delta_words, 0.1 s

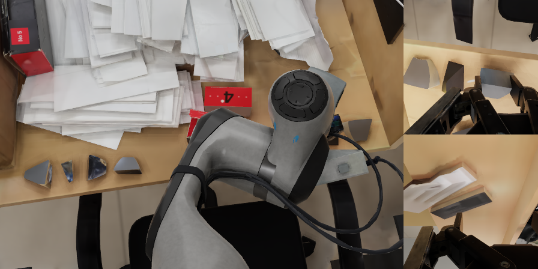R 445 458 410, -6 86 50, -99 2 -15, 87. L 164 829 256, 20 97 13, -95 22 -21, 40. Camera 861, -4 95 31, 100 5 0

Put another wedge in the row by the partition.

R right 0 open 1 L right 4 down 4 away 5 tipaway 1 tipright 2 close 40
